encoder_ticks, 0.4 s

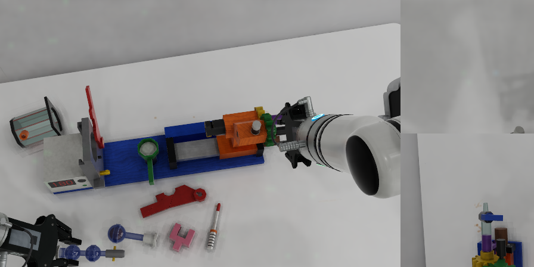R joints 131 88 -43 112 20 -21 98, 392 -117 192, 51 1 -86, -86 0 -51, 26. L joints -38 -74 -38 -52 60 -67 -69, 296 236 64, -8 -51 -86, 99 -17 1, 26. Camera 110 55 785, 45 -7 -89, -15 -99 0
3537,3045,1553,3320,2278,1810,3159,26,1620,1206,1620,1454,2727,1291,1264,26

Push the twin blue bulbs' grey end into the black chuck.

3535,3044,1549,3320,2274,1815,3154,26,1620,1206,1620,1454,2727,1291,1264,0
